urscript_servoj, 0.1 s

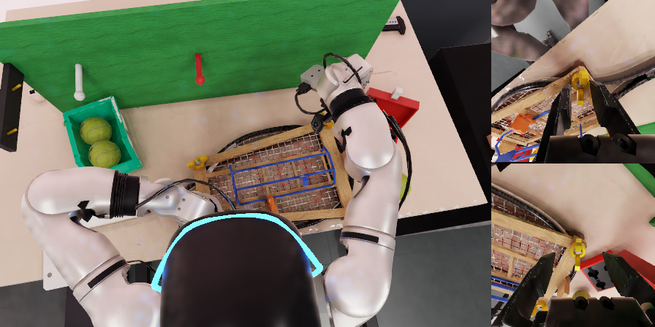R joints -91 -41 86 57 28 64 72, 346 -225 70, 0 1 -100, 56 -83 -1, 71. L joints -96 55 -97 -41 20 -22 -69, 149 65 60, 0 0 -100, 50 87 0, 24. Camera 59 -4 692, 31 -4 -95, -11 -99 0
servoj([-1.5945, -0.7160, 1.5047, 0.9975, 0.4899, 1.1239, 1.2516]) # right
rq_move(34) # right
servoj([-1.6683, 0.9514, -1.6873, -0.7114, 0.3451, -0.3859, -1.1966]) # left
rq_move(181) # left

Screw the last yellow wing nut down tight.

servoj([-1.5921, -0.8854, 1.5731, 0.7006, 0.4038, 0.7054, 1.2860]) # right
rq_move(31) # right
servoj([-1.7114, 0.9011, -1.6812, -0.6195, 0.4940, -0.7751, -1.0672]) # left
rq_move(255) # left
